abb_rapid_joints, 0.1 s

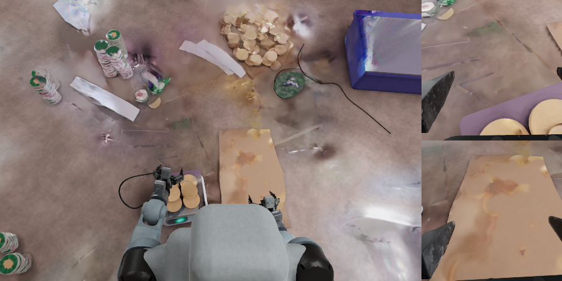R joints -114 72 27 122 11 -14 2, 293 -202 220, 79 14 -60, 17 -99 -1, 101. L joints 93 -69 -26 -116 -16 27 -4, 423 219 238, 81 -12 -57, -16 -99 -3, 101. Camera 23 45 1485, 40 -1 -92, -1 -100 1
T_ROB_R: MoveAbsJ [-114.1,71.7,27.2,121.7,11.1,-14.1,2.2], vmax, fine, tool0;
T_ROB_R: g_MoveTo 101.4;
T_ROB_L: MoveAbsJ [92.5,-69.1,-26.3,-115.5,-16.4,27.4,-4.1], vmax, fine, tool0;
T_ROB_L: g_MoveTo 101.4;

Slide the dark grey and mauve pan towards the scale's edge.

T_ROB_R: MoveAbsJ [-113.4,71.0,28.0,121.6,13.8,-15.7,0.0], vmax, fine, tool0;
T_ROB_R: g_MoveTo 81.4;
T_ROB_L: MoveAbsJ [93.0,-67.2,-27.2,-115.6,-17.1,27.3,-1.9], vmax, fine, tool0;
